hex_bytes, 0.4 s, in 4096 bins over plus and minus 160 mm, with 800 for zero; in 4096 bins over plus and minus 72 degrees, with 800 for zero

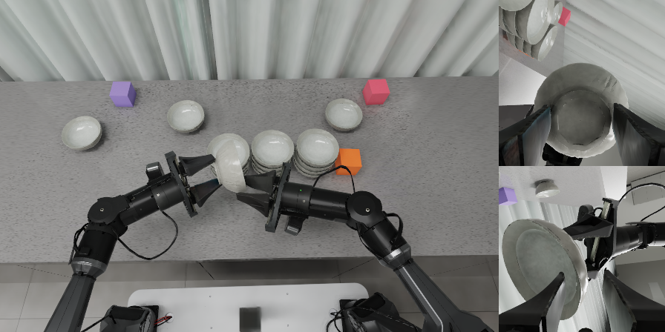R -8 574 230, -96 17 23, -27 -22 -94, 33. L -75 589 278, 85 11 52, -17 -87 46, 56. Camera 850, 0 90 44, 100 0 0

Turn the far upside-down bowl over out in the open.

8028037F78098007FAAC18027FC800800800800D9B
